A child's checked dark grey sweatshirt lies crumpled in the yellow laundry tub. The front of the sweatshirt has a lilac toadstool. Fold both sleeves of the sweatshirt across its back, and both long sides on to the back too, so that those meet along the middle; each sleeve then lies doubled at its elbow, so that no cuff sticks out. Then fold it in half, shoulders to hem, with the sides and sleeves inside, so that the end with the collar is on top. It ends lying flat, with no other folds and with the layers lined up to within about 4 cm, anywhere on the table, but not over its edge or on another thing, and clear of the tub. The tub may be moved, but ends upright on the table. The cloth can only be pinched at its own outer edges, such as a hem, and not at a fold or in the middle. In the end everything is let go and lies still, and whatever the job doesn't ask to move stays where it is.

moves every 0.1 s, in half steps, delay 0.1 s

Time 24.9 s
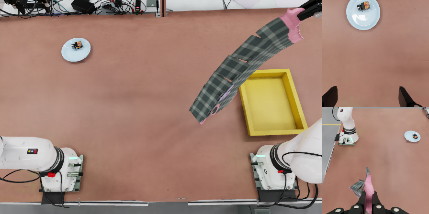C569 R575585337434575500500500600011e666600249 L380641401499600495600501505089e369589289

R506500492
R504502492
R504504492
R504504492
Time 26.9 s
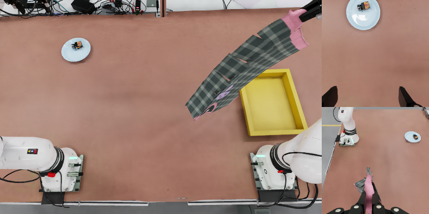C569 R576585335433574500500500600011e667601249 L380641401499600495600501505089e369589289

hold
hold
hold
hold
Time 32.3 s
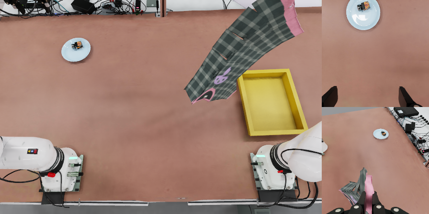C569 R577586359436573524533498594011e661598248 L380641401499600495600501505089e369589289

R506508632494554496490
R508504616496548496490
R508498602496542496490
R508494586496536498490
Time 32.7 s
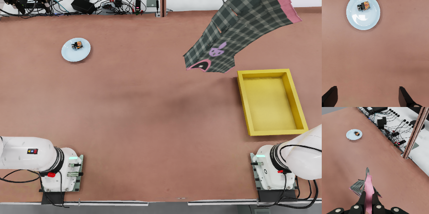C569 R578588375444574537554499584011e653594251 L380641401499600495600501505089e369589289

R506492576496530498490
R506490556496522498490
R506490538496514498490
R506490526496508498490
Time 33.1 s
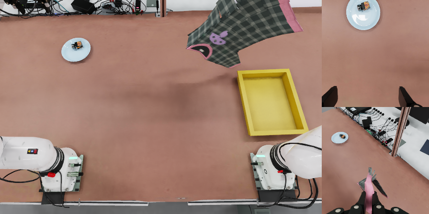C569 R578589384450575544565499576011e648592253 L380641401499600495600501505089e369589289

R506490520498506500490
R506492518498506500490
R506494516496506498490
R504496516496506498490
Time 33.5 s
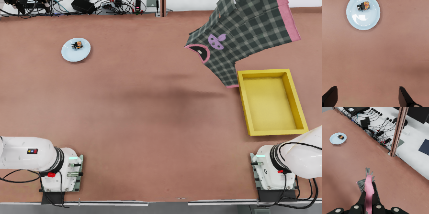C569 R578588386451575545567499574011e647592254 L380641401499600495600501505089e369589289

R500498512
R500502504
hold
R502500494
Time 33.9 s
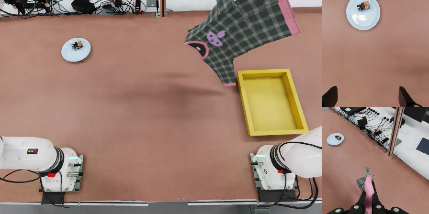C569 R578587388452575545569500573011e645591256 L380641401499600495600501505089e369589289

R502500492
R502500494
R502500494
R502502496
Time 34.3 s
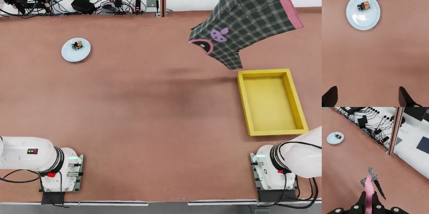C569 R578587388453576545569500573011e645591257 L380641401499600495600501505089e369589289

R502502496
R502502496
R502502496
R502502496
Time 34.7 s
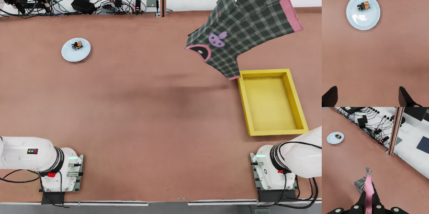C569 R578587388453576545569500573011e645591257 L380641401499600495600501505089e369589289

R502502496
R502502496
R502502496
R502502496
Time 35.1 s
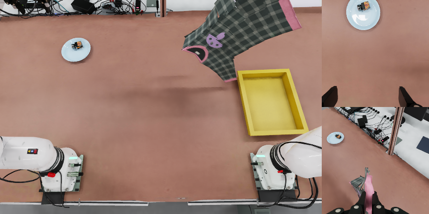C569 R578587388453576545569500573011e645591257 L380641401499600495600501505089e369589289

R502502496
R502502496
R502502496
R500502496
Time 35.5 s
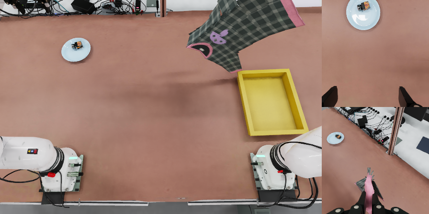C569 R579587388453576545569500573011e645591256 L380641401499600495600501505089e369589289

R500504498
R492512490
R486522484
R472536472
